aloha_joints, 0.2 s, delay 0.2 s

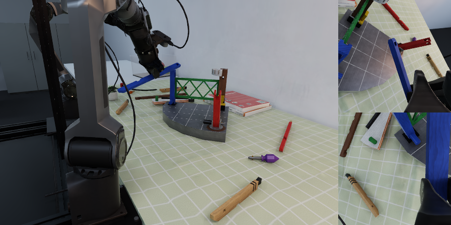R joints 58 92 -76 -15 38 55, 269 63 195, 44 42 -79, 23 -91 -36, 19. L joints 2 71 -61 -61 62 34, 299 140 293, 47 -75 -47, -44 -66 61, 23. Camera -46 -676 337, 42 84 -34, 89 -45 0
[0.030, 1.237, -1.065, -1.071, 1.078, 0.600, 0.23, 1.011, 1.607, -1.325, -0.268, 0.667, 0.963, 0.19]

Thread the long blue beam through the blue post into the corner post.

[0.033, 1.258, -1.065, -1.086, 1.089, 0.611, 0.24, 0.934, 1.617, -1.430, -0.327, 0.521, 1.209, 0.00]
